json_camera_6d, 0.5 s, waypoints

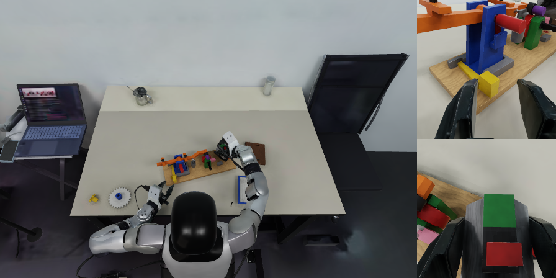R 66 44 1156, -50 -8 86, 77 -50 40, 52. L -175 198 1064, 46 -60 65, 88 40 -25, 33. Camera 1068, 2 -57 -82
{"right": {"position": [0.066, 0.044, 1.156], "rotation": [-0.401, -0.860, -0.316, 0.765, -0.504, 0.400], "gripper": 0.052}, "left": {"position": [-0.175, 0.198, 1.064], "rotation": [0.111, -0.691, -0.714, 0.882, 0.400, -0.250], "gripper": 0.033}}

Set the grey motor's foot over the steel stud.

{"right": {"position": [0.062, 0.034, 1.150], "rotation": [-0.397, -0.847, -0.352, 0.758, -0.519, 0.395], "gripper": 0.011}, "left": {"position": [-0.175, 0.198, 1.064], "rotation": [0.111, -0.691, -0.714, 0.882, 0.399, -0.250], "gripper": 0.034}}
